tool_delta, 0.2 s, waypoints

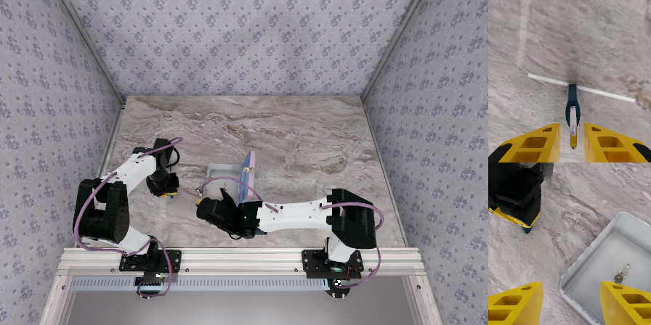R -116 799 332, -49 58 65, 79 -1 61, 41. L -277 902 397, 0 100 -2, 97 0 26, 16. Camera 945, 0 86 50, 100 0 0

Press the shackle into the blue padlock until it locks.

R500500500500500500499 L500501492499501499501
